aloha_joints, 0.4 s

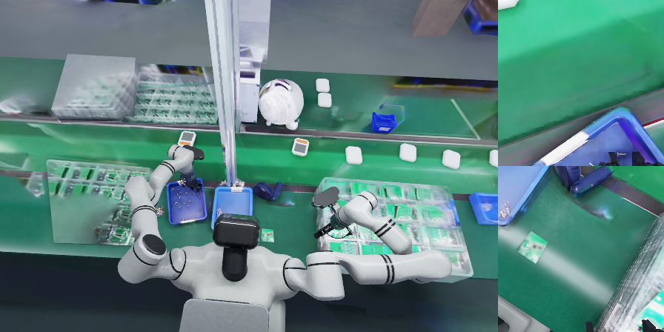R joints 10 47 -93 -126 -90 -85 187, 226 -311 179, 13 9 -99, 57 -82 0, 60. L joints -57 -93 117 43 117 75 -182, 442 241 25, 10 -3 -99, -30 -95 0, 21. Camera -197 -40 1251, 54 3 -84, 8 -100 2
[-0.988, -1.618, 2.042, 0.756, 2.046, 1.315, -3.170, 0.34, 0.168, 0.827, -1.620, -2.192, -1.563, -1.489, 3.262, 0.96]

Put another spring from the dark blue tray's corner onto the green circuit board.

[-0.998, -1.637, 2.046, 0.717, 2.049, 1.294, -3.150, 0.35, 0.168, 0.827, -1.620, -2.192, -1.563, -1.489, 3.262, 0.97]
